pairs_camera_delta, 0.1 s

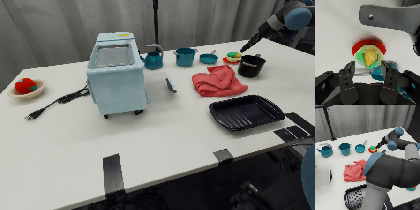R 502 -328 891, -45 43 78, -58 53 -62, 49. Camera 416, -4 -78 -63

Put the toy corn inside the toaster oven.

position x=-3 y=+1 z=+1 rotation rx=+0.0 ry=-0.1 rz=+0.0 grip=+1
